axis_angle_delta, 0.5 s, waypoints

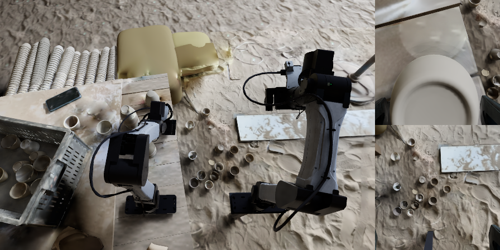R 274 -253 307, 47 0 -88, 0 -100 0, 98. L 344 173 15, 48 -4 -88, -10 -99 -1, 82. Camera -115 50 892, 47 1 -88, -1 -100 -2

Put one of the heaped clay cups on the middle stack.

left position: 1.1 -0.2 -0.5; rotation: -0.14 -0.94 -0.30 1.7; gripper: 7.3
